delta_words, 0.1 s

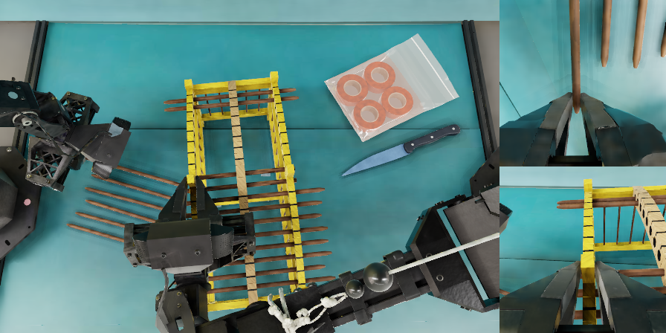R -79 504 131, -10 31 95, 99 3 10, 9. L -294 657 222, -2 100 0, -28 -1 -96, 4. Camera 694, -1 96 29, 100 1 0

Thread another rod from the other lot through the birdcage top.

R down 12 near 1 tipright 2 close 9 L left 14 up 59 near 2 ccw 8 close 4
